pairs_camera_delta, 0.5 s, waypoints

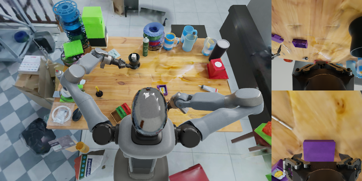R 226 144 1285, -26 27 93, -63 68 -37, 103. L -33 -192 1290, 87 21 44, -9 -81 58, 0. Camera 1229, -1 -48 -88

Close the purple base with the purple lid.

R: position x=-5 y=+4 z=+22 rotation rx=+0.0 ry=+0.2 rz=+0.3 grip=-40 | L: rotation rx=+0.0 ry=+0.0 rz=+0.0
